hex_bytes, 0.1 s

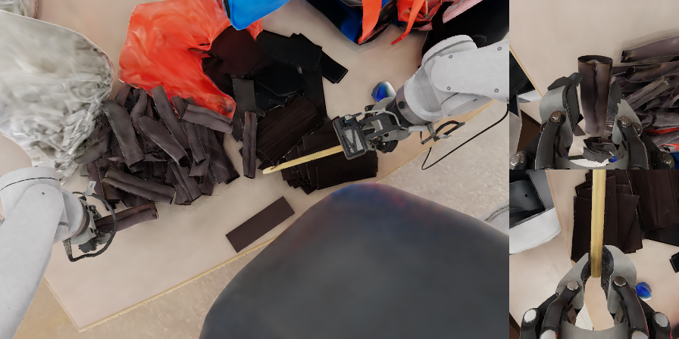R 203 831 260, -40 91 -13, -33 -1 95, 11. L -303 868 99, 1 100 0, -32 0 95, 28. Camera 989, 0 97 24, 100 0 0

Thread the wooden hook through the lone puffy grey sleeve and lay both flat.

88A80885C7FA7F6805FFF8228098058007E582AFFF
